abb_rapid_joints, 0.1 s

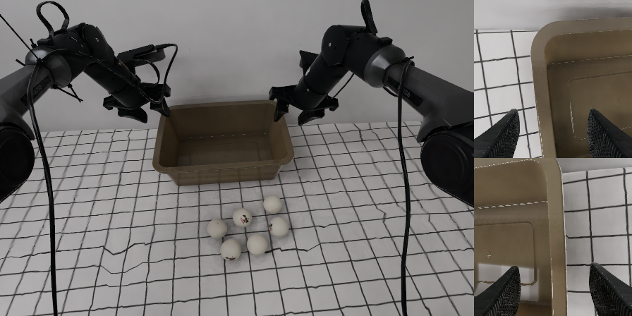R joints 17 135 -126 11 61 13, 535 -99 126, 33 28 -90, 6 -96 -28, 51. L joints -3 130 -119 -19 61 4, 546 204 137, 35 -26 -90, -7 -97 25, 51. Camera 13 11 546, 69 2 -73, -1 -100 -3
T_ROB_R: MoveAbsJ [17.4,134.6,-125.5,10.8,61.2,13.0], vmax, fine, tool0;
T_ROB_R: g_MoveTo 51.1;
T_ROB_L: MoveAbsJ [-3.0,130.3,-119.2,-18.8,61.0,3.5], vmax, fine, tool0;
T_ROB_L: g_MoveTo 50.8;

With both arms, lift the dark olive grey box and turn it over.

T_ROB_R: g_MoveTo 51.4;
T_ROB_L: MoveAbsJ [-2.4,134.3,-124.6,-17.3,62.0,-4.5], vmax, fine, tool0;
T_ROB_L: g_MoveTo 51.2;
